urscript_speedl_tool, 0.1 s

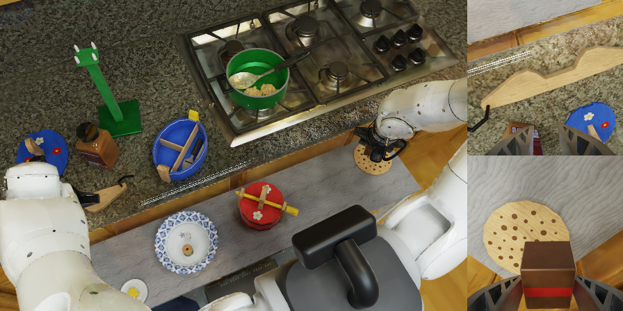R 433 969 535, 14 96 23, -93 5 37, 33. L -387 804 290, -23 93 29, -97 -19 -17, 20. Camera 977, 0 89 46, 100 0 0

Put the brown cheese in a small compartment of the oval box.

speedl(in_tool([0.097, 0.170, -0.197, -0.06, 0.37, -0.59]), a=5) # right
rq_move(185) # right
speedl(in_tool([0.000, 0.000, 0.000, 0.00, 0.00, 0.00]), a=5) # left
rq_move(196) # left
